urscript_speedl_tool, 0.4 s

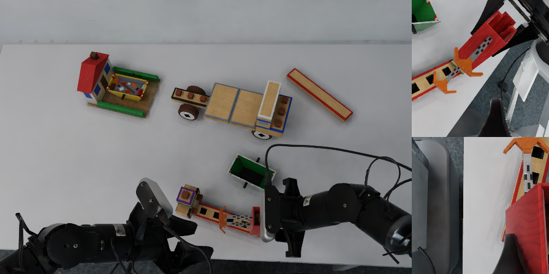R 83 756 153, -52 85 4, 5 -2 100, 38. L -51 647 102, 82 56 11, 44 -51 -74, 57. Camera 849, -5 91 41, 100 6 0

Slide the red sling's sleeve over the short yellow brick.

speedl(in_tool([-0.012, -0.001, 0.020, 0.00, 0.00, 0.00]), a=5) # right
rq_move(255) # right
speedl(in_tool([0.000, 0.000, 0.000, 0.00, 0.00, 0.00]), a=5) # left
rq_move(108) # left
